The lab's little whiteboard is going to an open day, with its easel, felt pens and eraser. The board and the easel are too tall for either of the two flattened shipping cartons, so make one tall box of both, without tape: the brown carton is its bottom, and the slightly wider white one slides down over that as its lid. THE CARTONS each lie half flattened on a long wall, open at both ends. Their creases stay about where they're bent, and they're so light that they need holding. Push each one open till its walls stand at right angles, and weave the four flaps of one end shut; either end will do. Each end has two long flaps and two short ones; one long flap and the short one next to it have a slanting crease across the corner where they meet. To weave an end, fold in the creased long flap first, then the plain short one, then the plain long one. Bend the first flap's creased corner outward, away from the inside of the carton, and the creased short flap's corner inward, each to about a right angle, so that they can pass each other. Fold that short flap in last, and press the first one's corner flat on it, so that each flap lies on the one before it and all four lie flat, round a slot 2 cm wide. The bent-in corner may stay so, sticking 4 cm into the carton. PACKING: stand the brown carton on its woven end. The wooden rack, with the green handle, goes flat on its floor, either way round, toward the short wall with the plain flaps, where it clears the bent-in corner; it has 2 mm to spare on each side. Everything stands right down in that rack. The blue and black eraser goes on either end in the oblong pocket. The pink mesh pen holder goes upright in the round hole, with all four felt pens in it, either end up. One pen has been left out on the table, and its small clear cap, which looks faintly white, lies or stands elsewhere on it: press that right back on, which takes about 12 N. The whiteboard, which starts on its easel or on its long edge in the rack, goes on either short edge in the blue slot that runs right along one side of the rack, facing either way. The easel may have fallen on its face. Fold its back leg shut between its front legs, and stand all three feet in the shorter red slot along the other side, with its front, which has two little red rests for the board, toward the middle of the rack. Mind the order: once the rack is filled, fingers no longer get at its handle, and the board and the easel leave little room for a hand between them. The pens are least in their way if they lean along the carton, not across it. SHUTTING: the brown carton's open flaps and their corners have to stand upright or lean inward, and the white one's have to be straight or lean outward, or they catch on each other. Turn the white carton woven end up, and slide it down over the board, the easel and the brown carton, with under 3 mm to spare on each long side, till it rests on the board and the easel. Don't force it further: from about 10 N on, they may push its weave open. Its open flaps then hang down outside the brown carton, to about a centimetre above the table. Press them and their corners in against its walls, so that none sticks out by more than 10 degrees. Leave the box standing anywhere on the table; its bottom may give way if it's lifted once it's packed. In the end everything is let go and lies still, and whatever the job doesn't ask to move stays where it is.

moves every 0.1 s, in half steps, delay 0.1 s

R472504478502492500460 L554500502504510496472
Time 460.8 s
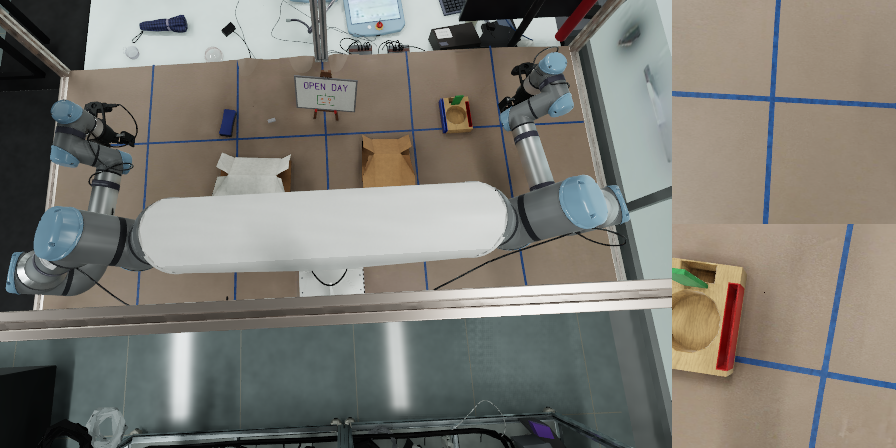C577 R674862450498600501598502520087 L294848407501600507600498508088

R444510458504482500460 L608500504508522494472
R418514436504474500460 L660498506510532490472
R400518424506468498490 L694498508512538488490
R390518416506466498460 L712498508514542488485
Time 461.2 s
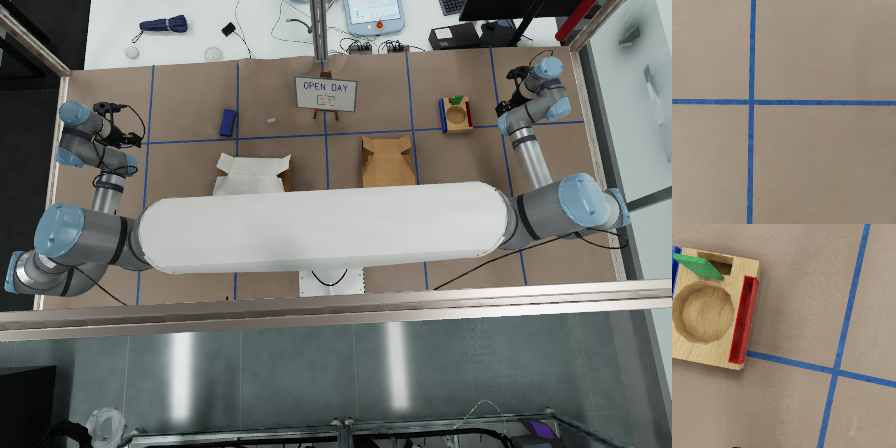C577 R668863445498600502596501527064 L306849408504599510600496499061

R386518412506464498460 L722498508514544488500
R384518410508464498460 L726498506516544486500
R384518410508464500460 L726498506516544486500
R382518410508464500460 L728496508516546486500
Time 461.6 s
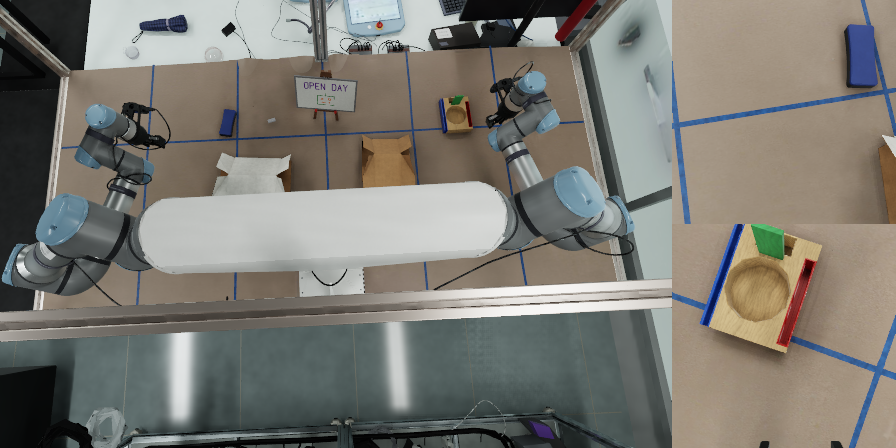C577 R654865435499600505591499541032 L333849409512598514598491481060

R382518410508462500468 L728496508516546486500
R382518410506462500483 L730496508516546486500
R382518410506462500492 L730496506514546486500
R382518410506464498494 L730496506514544486500
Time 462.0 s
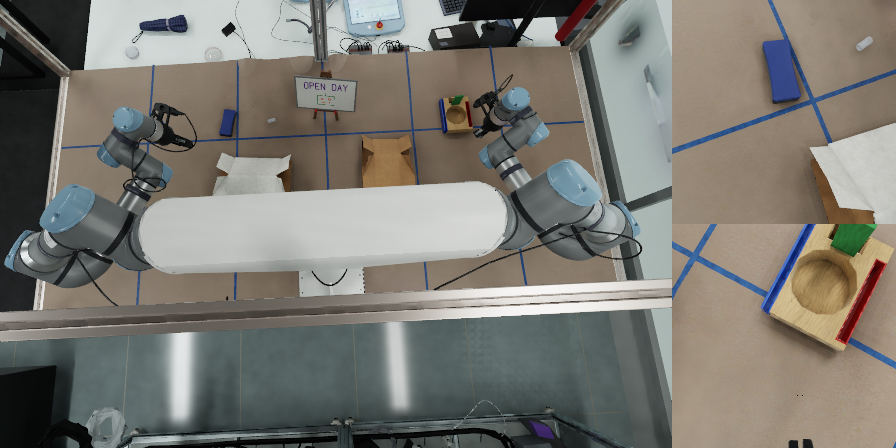C577 R640867424498600508584498554002 L359849410520596518592488462060

R382518410508464498500 L730496506514544486500
R382518408508464498500 L728496506516544486500
R382518408508464500500 L728496506516546486500
R382518408508462500500 L728496506516546486500
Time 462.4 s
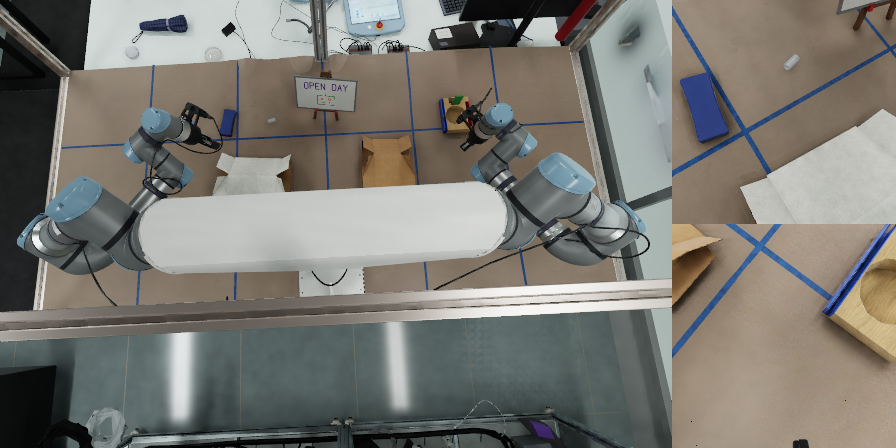C577 R626870413497599510575495566000 L386849411529594519582486445060

R382518410506462500500 L728496506516546486500
R382518410506462500500 L728496506516546486500
R382518410506464500500 L728498508516544486500
R384516410508464500500 L728498508514544486500
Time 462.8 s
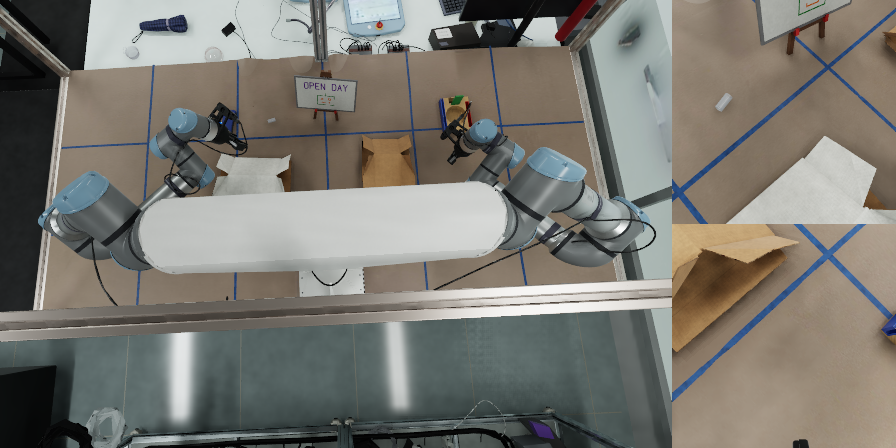C577 R612872403496599512564493577000 L414848412538591518569485430060

R384516408508464500500 L728498508514544486500
R384516408508464500500 L728504506514544488500
R382518408508464500500 L726508506516546488500
R382518408506464498500 L724524506516544488500
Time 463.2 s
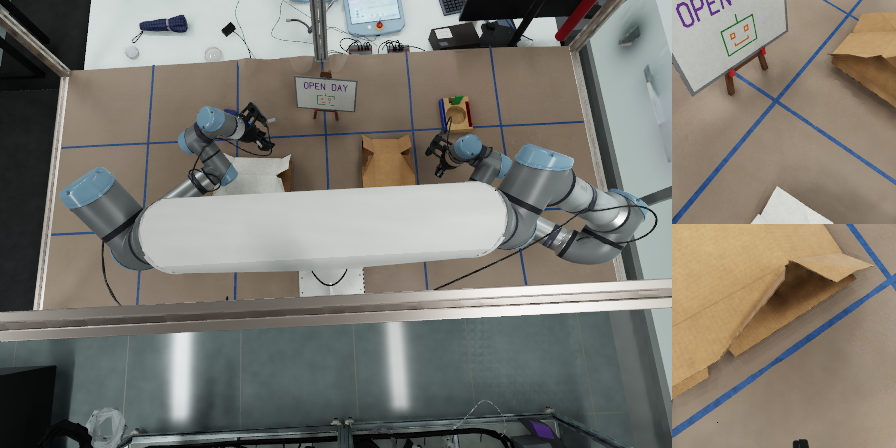C577 R598874392494599515551490585000 L441849413546588516555487417060

R382518408506464498500 L722538506516544486500
R382518408506462498500 L714562506514542486500
R382516410506462500500 L708580504514542488500
R380516410508462500500 L698600504512540488500
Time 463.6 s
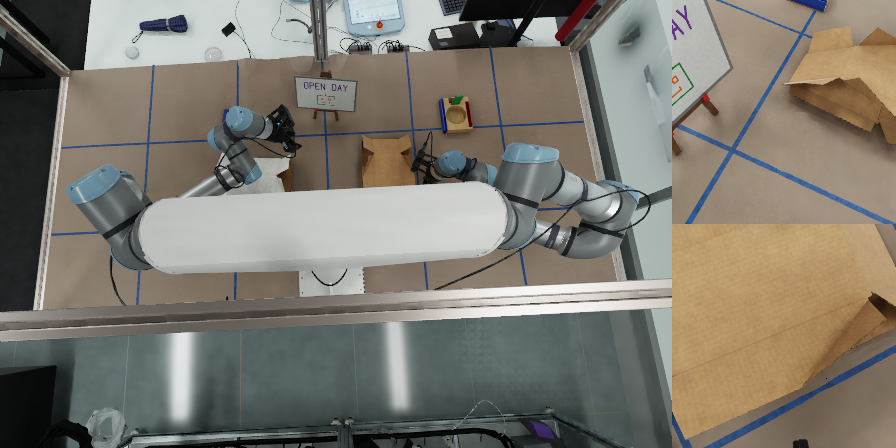C577 R584877381493598516538488592000 L467854414553584512538490408060

R380516410508462500500 L692614504512538488500
R380518410508462500500 L686626504512536490500
R380518408508464500500 L682632504512536490500
R382518408506464500500 L678636504512536490500
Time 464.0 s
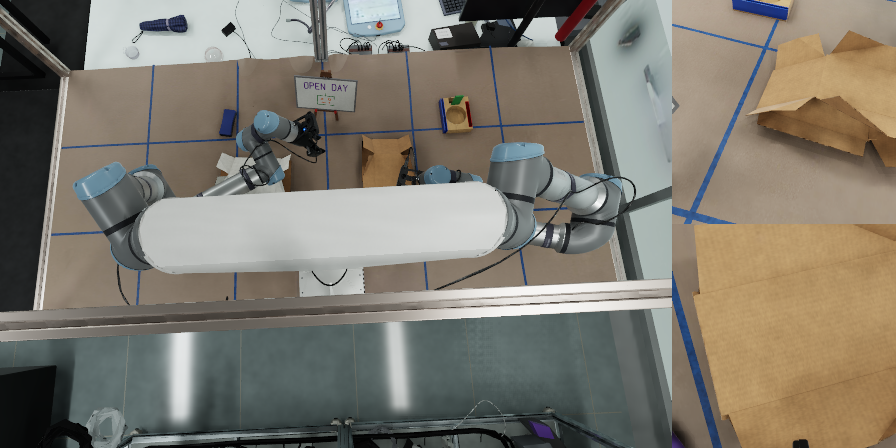C577 R570879371490598518523485596000 L489868414558581508523493403060

R382516408506464500500 L678636502512536490500
R382516408506464500500 L676636502512536488500
R382516408506462500500 L676636502512534488500
R408512430506472500500 L634602500510526492500
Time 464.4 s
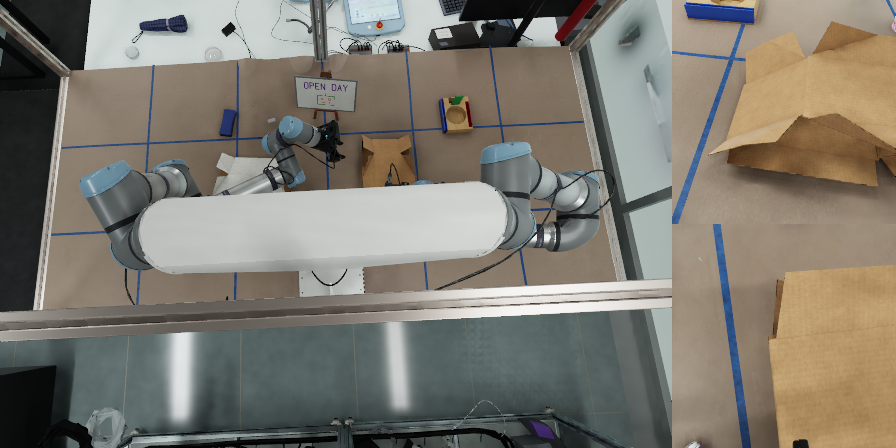C577 R556881360488597519509482598000 L510885415562578503508497400060

R436508452504480500500 L592570500506518494500
R464504472502488500500 L554538498504510496500
R482502486502494500500 L528518498502506498500
R492502492 L514508498
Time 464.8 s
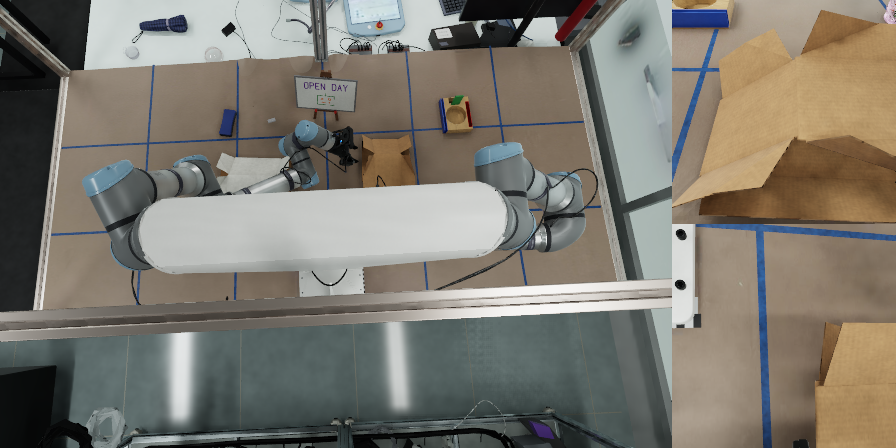C577 R549882354486597519501481598000 L521893415564577500501499400060

R496500496 L508502500
hold
hold
hold
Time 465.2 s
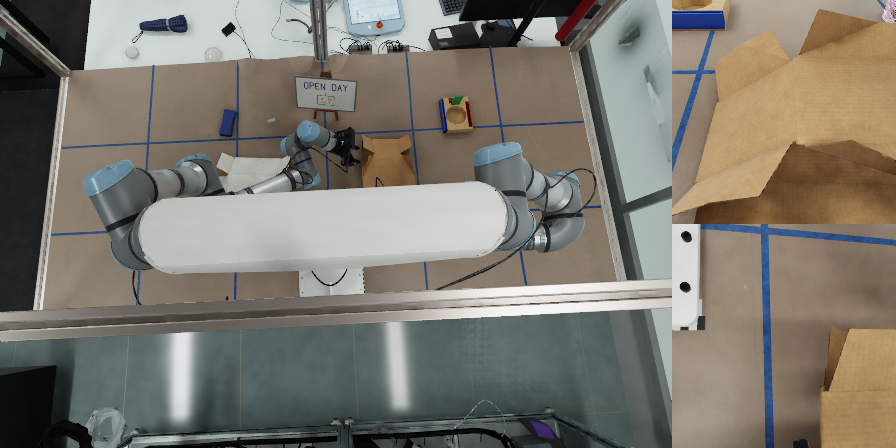C577 R548882354486597520500480598000 L522894415564577500500500400060

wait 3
R500524506 L518518498
R502546512 L540540496
R502570518 L550558496
R502584522 L558568494
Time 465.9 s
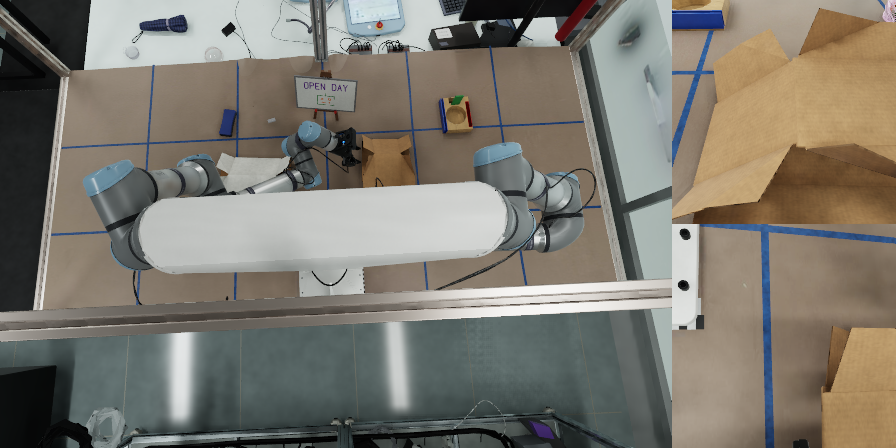C577 R549885354486597520500480598000 L525896415564577500500500400060

R502568518 L546566496
R502548514 L534562496
R500528508 L522558498
R500514504 L516554498
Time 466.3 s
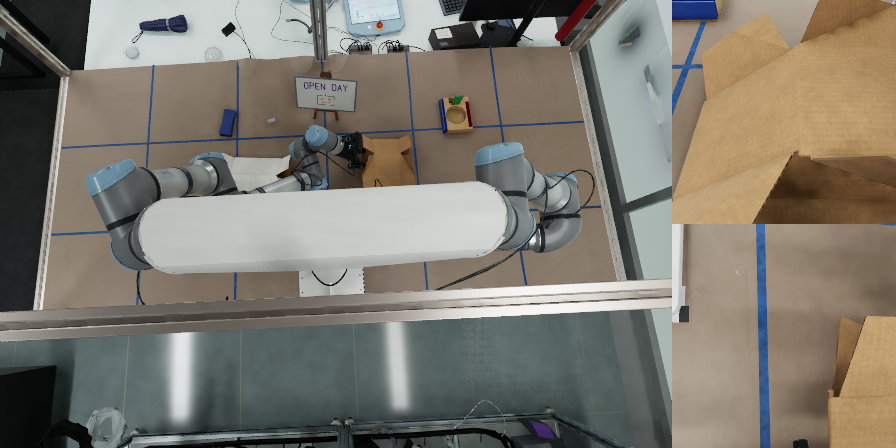C577 R549893356486597520500480598000 L530904414564577500500500400060

R500506502 L510540498
L506528498
L504516498
R500496498 L502508498
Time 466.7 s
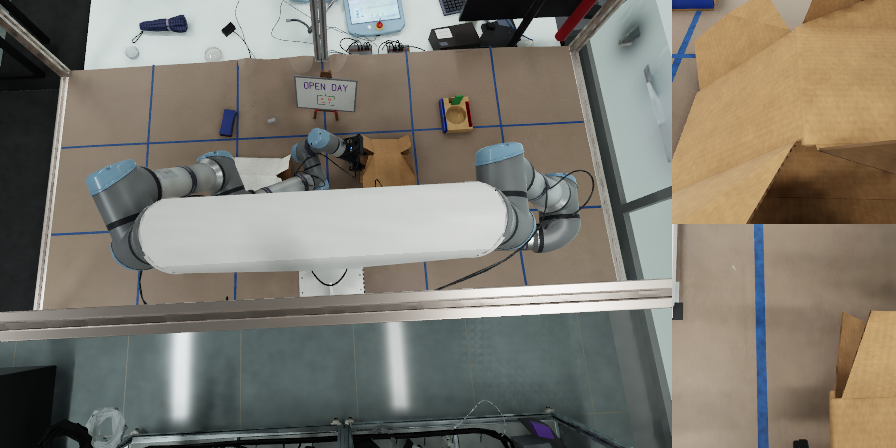C577 R549895357486597520500480598000 L531908414564577500500500400060

R500496498 L502504500
R500496498 L500504500
L500504500
L500504498
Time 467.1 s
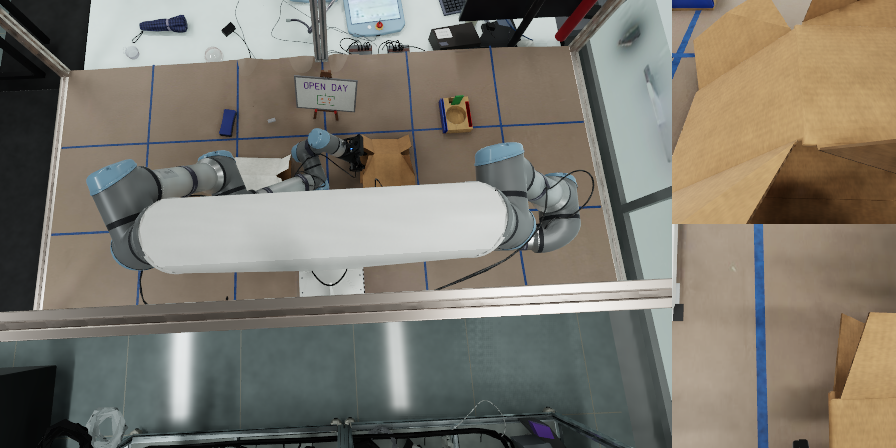C577 R549894357486597520500480598000 L531909414564576500500500400060

L500504498
L500504498
L500504498
hold
L500504498
L500504498
L500504498
L500504498
L500504498
L500504498
L500504498
L500504498
L500504498
L500506498
L500506498
L500506498
L498506498
L498506498
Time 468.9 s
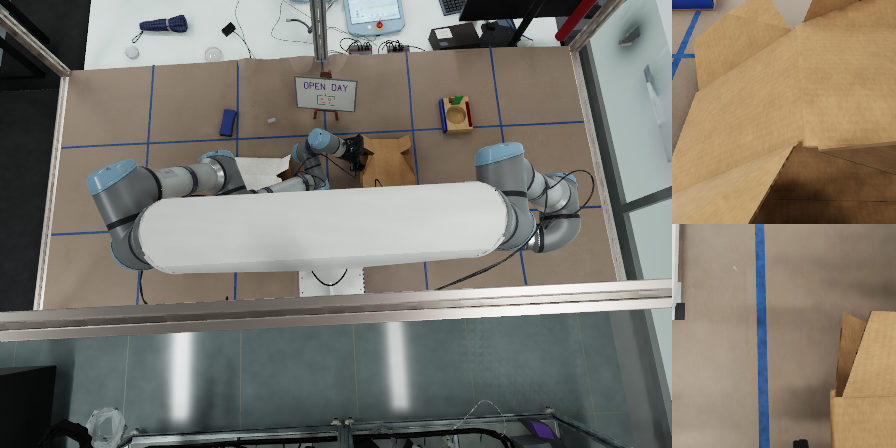C577 R549894357486597520500480598000 L531909414565576500500500400060

L498506498
L498506498
R498484520496500498500 L498506498
R500472540494500498500 L498506498
R500456556490500498500 L498506498
R500446568488500500500 L498506498
R500442574486500500500 L498506498
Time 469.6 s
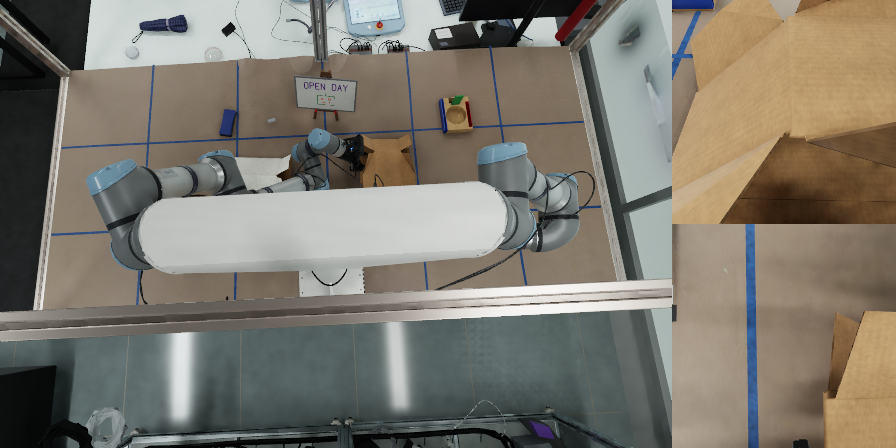C577 R549891361487598517500483599000 L531909414565576500500500400060

R500442578484500500500 L498506498
R502446582484500500500 L498506498
R502450586484500500500 L498506498
R502460582486500500500 L498506498
